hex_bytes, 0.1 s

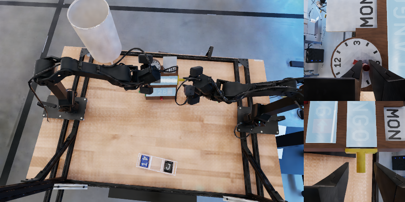R 167 777 379, -53 60 60, -2 -71 70, 31. L 4 738 418, 41 64 65, 1 71 -71, 8. Camera 905, 0 94 34, 100 0 0

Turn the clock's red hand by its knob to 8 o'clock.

8008008008008008009AB7FA7F7800800800800FF7
